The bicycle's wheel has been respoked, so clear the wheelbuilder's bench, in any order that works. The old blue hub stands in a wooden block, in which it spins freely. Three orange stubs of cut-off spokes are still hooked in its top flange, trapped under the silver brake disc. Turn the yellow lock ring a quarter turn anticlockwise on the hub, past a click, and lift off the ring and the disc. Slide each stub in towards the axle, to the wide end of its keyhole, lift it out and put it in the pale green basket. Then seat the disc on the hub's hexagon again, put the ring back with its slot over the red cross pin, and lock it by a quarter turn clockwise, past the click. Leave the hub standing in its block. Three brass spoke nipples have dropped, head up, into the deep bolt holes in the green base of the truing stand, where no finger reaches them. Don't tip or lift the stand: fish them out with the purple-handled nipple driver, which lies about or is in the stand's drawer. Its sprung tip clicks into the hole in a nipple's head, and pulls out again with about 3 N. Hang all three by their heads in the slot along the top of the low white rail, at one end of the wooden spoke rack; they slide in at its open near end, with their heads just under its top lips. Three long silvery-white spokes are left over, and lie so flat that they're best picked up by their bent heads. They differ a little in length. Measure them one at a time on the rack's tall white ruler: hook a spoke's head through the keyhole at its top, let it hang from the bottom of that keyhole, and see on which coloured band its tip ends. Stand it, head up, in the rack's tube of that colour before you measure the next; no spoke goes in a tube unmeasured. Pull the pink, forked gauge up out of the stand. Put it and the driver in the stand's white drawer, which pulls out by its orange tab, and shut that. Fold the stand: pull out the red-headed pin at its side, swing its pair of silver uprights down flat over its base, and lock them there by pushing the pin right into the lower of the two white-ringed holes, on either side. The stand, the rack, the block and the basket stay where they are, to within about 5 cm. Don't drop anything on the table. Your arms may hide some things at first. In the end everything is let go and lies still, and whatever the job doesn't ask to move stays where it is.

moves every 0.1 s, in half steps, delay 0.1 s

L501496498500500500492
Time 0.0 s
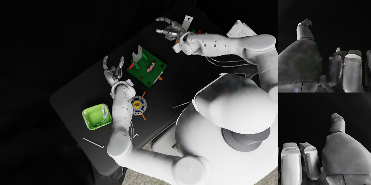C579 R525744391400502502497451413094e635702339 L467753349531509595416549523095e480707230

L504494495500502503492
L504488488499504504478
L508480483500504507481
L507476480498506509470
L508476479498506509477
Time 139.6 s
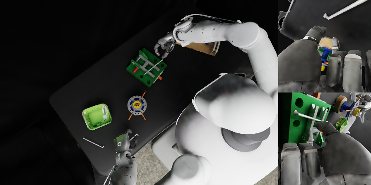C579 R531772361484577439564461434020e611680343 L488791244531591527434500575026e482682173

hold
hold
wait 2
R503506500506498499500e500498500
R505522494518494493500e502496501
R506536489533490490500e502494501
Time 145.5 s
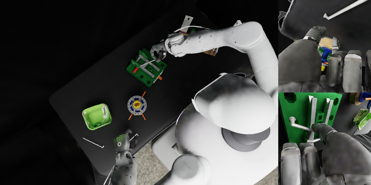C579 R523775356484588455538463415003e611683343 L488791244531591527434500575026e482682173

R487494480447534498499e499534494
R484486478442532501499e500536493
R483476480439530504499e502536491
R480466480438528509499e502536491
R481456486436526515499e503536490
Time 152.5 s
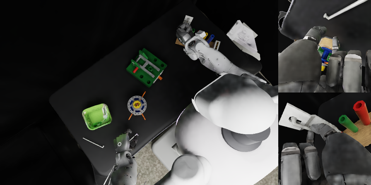C579 R569761407532519593594502467003e638736307 L488791244531591527434500575026e482682173

R498498503
R499496502
R502496501
R505500504
R502502507
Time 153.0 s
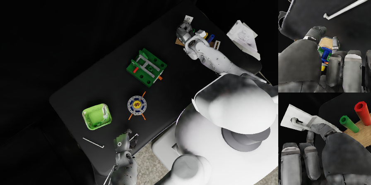C579 R570761407532519593594502467003e638736307 L488791244531591527434500575026e482682173

R501502506
R500500503
R502500504
R502502504
R500506503
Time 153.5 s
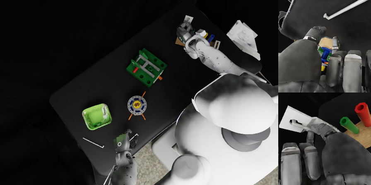C579 R570761408532519593594502467003e638736307 L488791244531591527434500575026e482682173

R500508500
R498504499
R498504499
R500506500
R500508500
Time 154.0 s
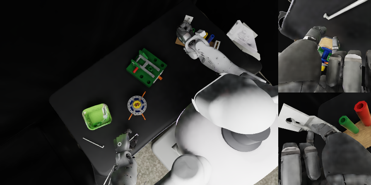C579 R570763408532520593594502467003e638736307 L488791244531591527434500575026e482682173

R500508500
R498506499
hold
hold
hold
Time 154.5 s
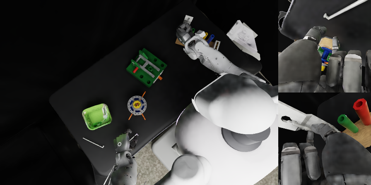C579 R570764408532520593594502467003e637736307 L488791244531591527434500575026e482682173

hold
hold
R500500500500500500520
R500500500500500500520
R500500500500500500512
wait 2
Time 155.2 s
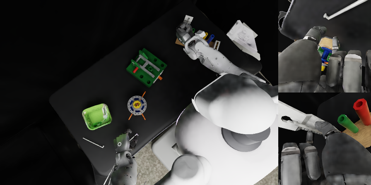C579 R570764408532519593594502467018e637736307 L488791244531591527434500575026e482682173

hold
hold
R500500497
R498498496
R499498494
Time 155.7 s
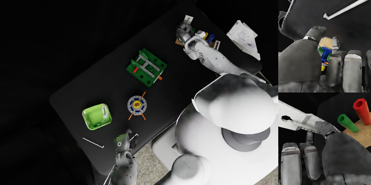C579 R570764408532519593594502467018e638736307 L488791244531591527434500575026e482682173

R499498494
R499498494
R498498493
R498498493
R499498494
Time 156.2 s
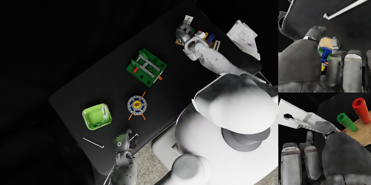C579 R569763406532519593594502467018e638736306 L488791244531591527434500575026e482682173

R499500494
R499500494
R498498493
R498498493
R499498494
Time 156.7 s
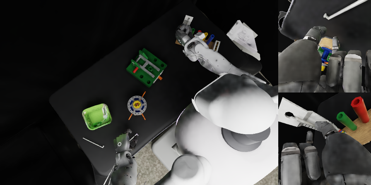C579 R569763405532519593594502467018e638737306 L488791244531591527434500575026e482682173

hold
hold
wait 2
R472506487e476508492
R418514463e428520476
R404514458e418518473
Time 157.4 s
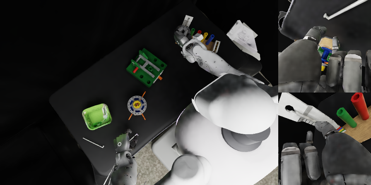C579 R564764402533519593594502467018e635737305 L488791244531591527434500575026e482682173

R450504477e460506487
R489500494
hold
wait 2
R531500516e522498504
R584494541e562492514
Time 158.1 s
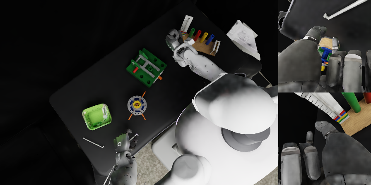C579 R556765399532520593594502467018e627739302 L488791244531591527434500575026e482682173

R593490542e569488514
R547494520e535492506
R508500503
hold
hold
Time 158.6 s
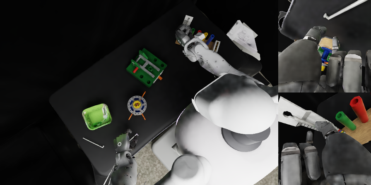C579 R569763405532519593594502467018e637738304 L488791244531591527434500575026e482682173

hold
R500500503
R502500504
R503502510
R505504514
R505502514
R505502514
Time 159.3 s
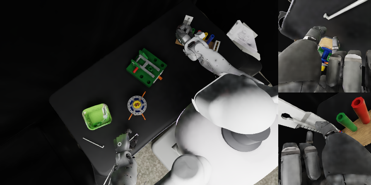C579 R570764407532520593594502467018e636737305 L488791244531591527434500575026e482682173

R502500507500500500494
R502498501500500500494
hold
hold
hold
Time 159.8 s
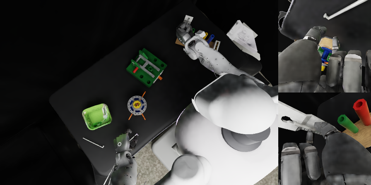C579 R570764408532519593594502467014e636737305 L488791244531591527434500575026e482682173

hold
R500500500500500500486
R500500500500500500486
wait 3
R500494500
R500486500
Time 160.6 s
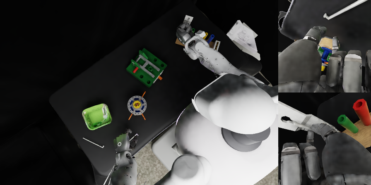C579 R570763408532519593594502467003e636737305 L488791244531591527434500575026e482682173

R498486499
R500490497
R498492499
R497496500
R498496499
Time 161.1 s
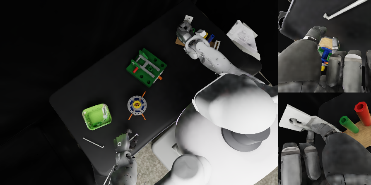C579 R570761408532520593594502467003e637737305 L488791244531591527434500575026e482682173

R501496496
R502498497
R504502498
hold
R498500499
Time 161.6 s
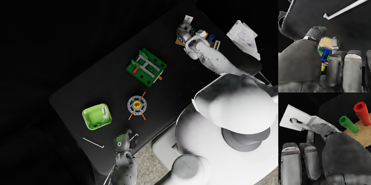C579 R570761407532520593594502467003e637737305 L488791244531591527434500575026e482682173

R497498498
R496498495
R498500493
R499500494
R499500494
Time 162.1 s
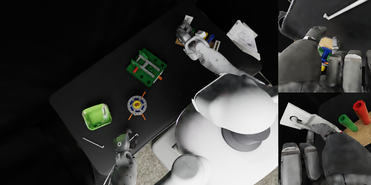C579 R569761406532520593594502467003e637737305 L488791244531591527434500575026e482682173

R499500494
hold
hold
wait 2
R496494489
R492488481
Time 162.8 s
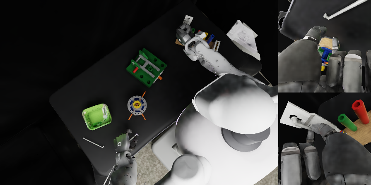C579 R569760404532519593594502467003e639737304 L488791244531591527434500575026e482682173

R494470475
R499452472500496500499
R533438480500484500499
R564432488500474500499
R574434491500472500499
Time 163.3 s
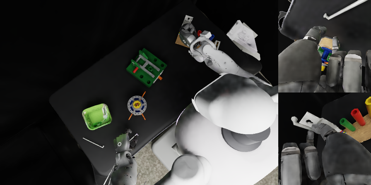C579 R572748399524520595597503475003e647735302 L488791244531591527434500575026e482682173

R574434491500472500499e619432504
R566442492500476497499e605426506
R558448493500478497499
R529474494500488500499
R505498496
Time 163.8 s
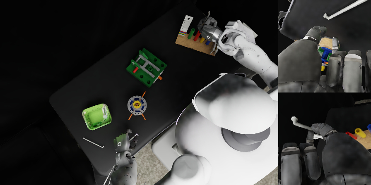C579 R589732397503520598600503497003e672721302 L488791244531591527434500575026e482682173

hold
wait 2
R506502502501498498499e502498497
R519512504503494500499e511498486
R536524505503488500499e519496472
R552536501501486498499e526494462
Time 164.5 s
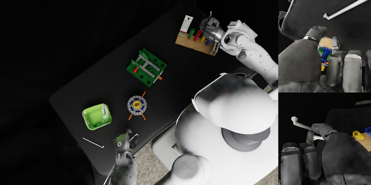C579 R593734397499519598600503501003e675720299 L488791244531591527434500575026e482682173

R562542494500484500499e528490456
R568542486498482499499e529486454
R566538482496484499499e527484460
R554530481494486501499e521486468
R534518485497492500499e513492480
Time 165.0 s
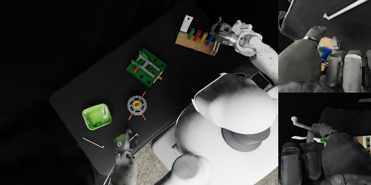C579 R609743395484520597599503516003e682717289 L488791244531591527434500575026e482682173

R512508494e504496491
hold
hold
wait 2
R502502501501500498499
R503504502501500496499
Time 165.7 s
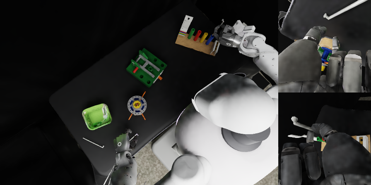C579 R612745394482520596598503518003e683716287 L488791244531591527434500575026e482682173

R503506502
R503508502502500497499
R502506501
R502506501
R502504501
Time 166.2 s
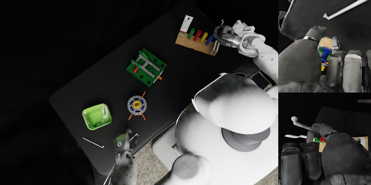C579 R613747394482520596598500518003e683716287 L488791244531591527434500575026e482682173

R500504500
R500506500
R502506501
R500506500
R500506500
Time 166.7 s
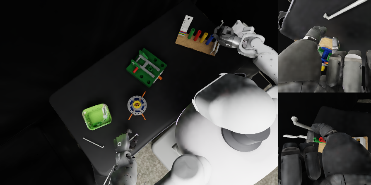C579 R613748394482520596598500518003e683717287 L488791244531591527434500575026e482682173

R500506500
R500506500
R500506500
R500504500
hold
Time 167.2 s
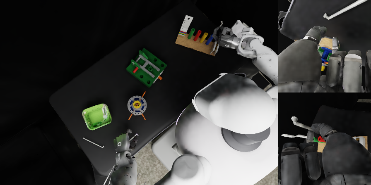C579 R613750394482520596598500518003e682717287 L488791244531591527434500575026e482682173

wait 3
R499504502
R500506500
R500512500
R502520501
R502522501
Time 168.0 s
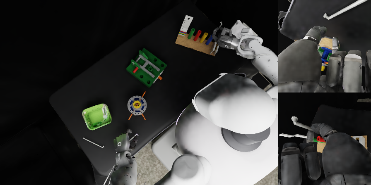C579 R613752394482520596598500518003e682718287 L488791244531591527434500575026e482682173

R500524500
R500524500
R500522500
R499522502
R499522502
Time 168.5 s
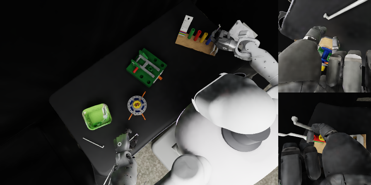C579 R613759394482520596598500518003e680720288 L488791244531591527434500575026e482682173

R500522500
R500524500
R500524500
R500522500
R500522500
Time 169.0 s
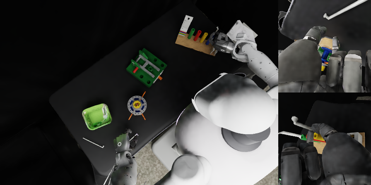C579 R613765394482520596598500518003e678722288 L488791244531591527434500575026e482682173

R500522500
R500520500
R499518502
R499510502501500498515
R500500500501500498515
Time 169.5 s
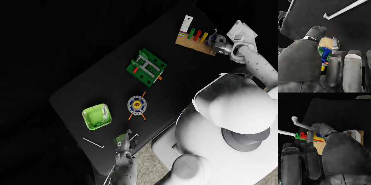C579 R613771394482519597598500518005e676723289 L488791244531591527434500575026e482682173

R500500500500500500509
hold
hold
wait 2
R500498497
R501498496
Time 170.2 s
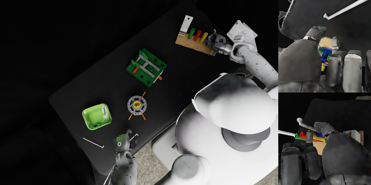C579 R613771394482519597598499518013e676723289 L488791244531591527434500575026e482682173

R503500490
R504498485
R506496482
R504496481
R504500488
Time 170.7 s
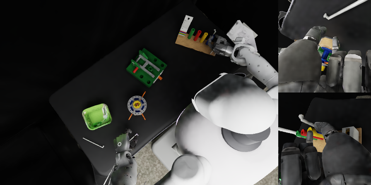C579 R614770390482519597598500518013e679722285 L488791244531591527434500575026e482682173

R506484482
R506466472
R507470470
R506474475
R504488485
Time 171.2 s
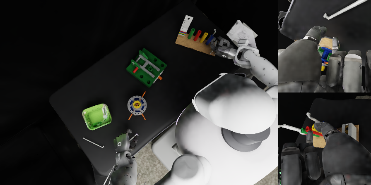C579 R615763384482519597598500518013e682719281 L488791244531591527434500575026e482682173

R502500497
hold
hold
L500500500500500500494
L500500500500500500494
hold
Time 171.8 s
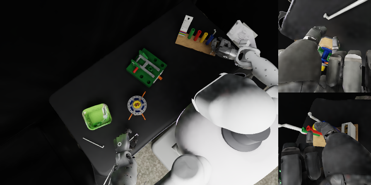C579 R615763383482519597598500518013e683718279 L488791244531591527434500575022e482682174

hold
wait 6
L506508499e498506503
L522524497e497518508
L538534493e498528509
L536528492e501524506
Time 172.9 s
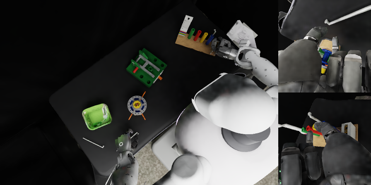C579 R615763383482519597598500518013e683718279 L491794244530591527434499575022e482684175

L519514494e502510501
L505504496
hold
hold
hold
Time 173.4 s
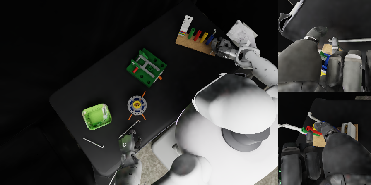C579 R615763383482519597598500518013e683718279 L494796243531591527434500575022e482687175

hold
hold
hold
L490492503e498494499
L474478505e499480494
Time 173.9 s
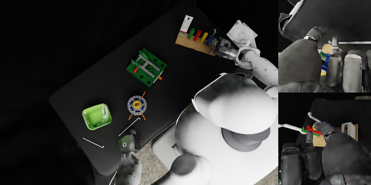C579 R615763383482519597598500518013e683718279 L494796243531591527434500575022e482686175

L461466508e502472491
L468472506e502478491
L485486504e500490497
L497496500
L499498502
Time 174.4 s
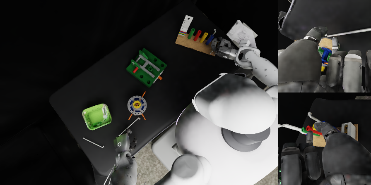C579 R615763383482519597598500518013e683718279 L488791244531591527434500575022e482683174

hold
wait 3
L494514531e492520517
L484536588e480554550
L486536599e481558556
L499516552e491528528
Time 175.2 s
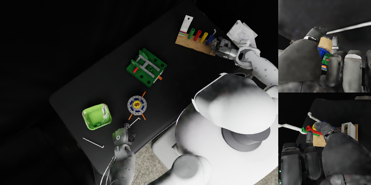C579 R615763383482519597598500518014e683718279 L485795255531591527434500575022e480688179

L503504510
hold
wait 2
L498502499
L498504499
L500510500
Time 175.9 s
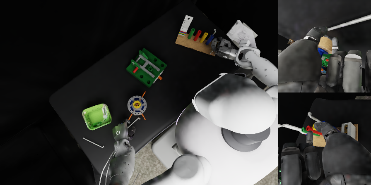C579 R615763383482519597598500518014e683718279 L485797259531591527434500575022e479691182

L501514498500498500500
L501516498
L501516498
L502510497
L505504494
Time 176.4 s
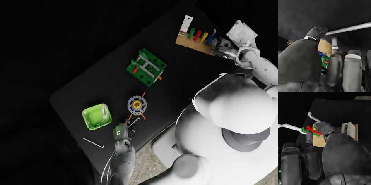C579 R615763383482519597598500518014e683718279 L485800258530591527434500575022e479693184

L508502489
L511500486
L512500484
L512502484
L509502484
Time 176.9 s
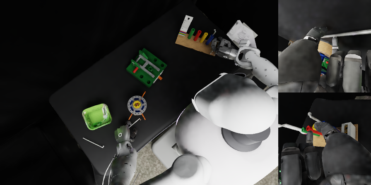C579 R615763383482519597598500518014e683718279 L488801255530591527433500575022e479693183

L508500486
L507500490
L507500490
L507500490
L506502489
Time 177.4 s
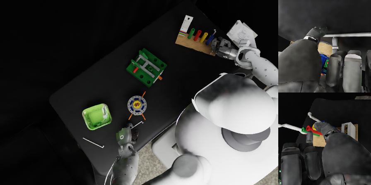C579 R615763383482519597598500518014e683718279 L490800252530591527433500575022e480692181

L503502492
L504494495
L505486494
L500478497
L495472504
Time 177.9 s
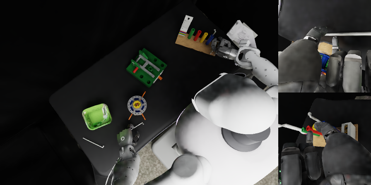C579 R615763383482519597598500518014e683718279 L491798251531591527434500575022e480690180

L495484504
L498496499
hold
hold
hold
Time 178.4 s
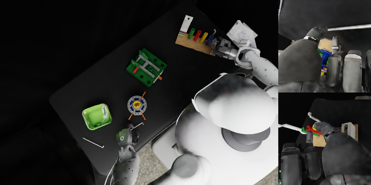C579 R615763383482519597598500518014e683718279 L491795251531591527433500575022e480689179

L526506519500510500500e495512514
L572512554500532500500e487530540
L579508562502536501500e486530545
L536500532502516501500e493514522
L507500508
hold
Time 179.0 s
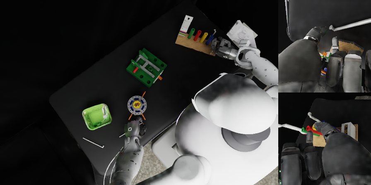C579 R615763383482519597598500518014e683718279 L503797260534591521448500586022e478693185

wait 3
L498500499
L500502497
L500504497
L498504496500498500500
L500504497
L498506499
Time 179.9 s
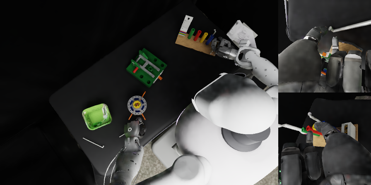C579 R615763383482519597598500518014e683718279 L503798260534592521448500585022e478693185

L500506500
L502506501
L500506500
L501506498
L501504498
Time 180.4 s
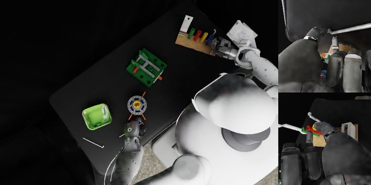C579 R615763383482519597598500518014e683718279 L502800260534592521447500585022e478694186

hold
L502502501
L502504501
L500504500
L501504498
